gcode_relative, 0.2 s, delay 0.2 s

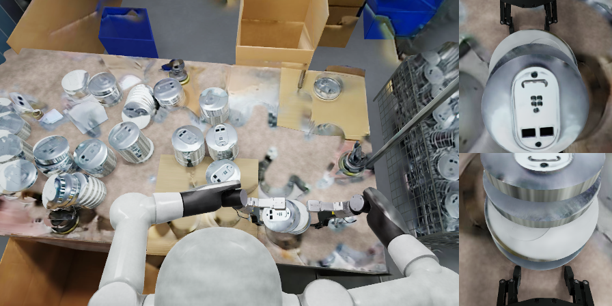R 323 -361 12, 3 46 -88, 100 -5 1, 59. L 332 -143 16, -4 -46 -89, -100 7 1, 53. Camera 70 -24 1214, 41 1 -91, 0 -100 -1

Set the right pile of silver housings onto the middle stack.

T1 G91 G1 X0.9 Y-1.8 Z1.0 A0.0 B-0.2 C-0.1 S59.1
T2 G91 G1 X-0.6 Y-2.2 Z1.9 A-0.1 B0.1 C0.0 S51.9
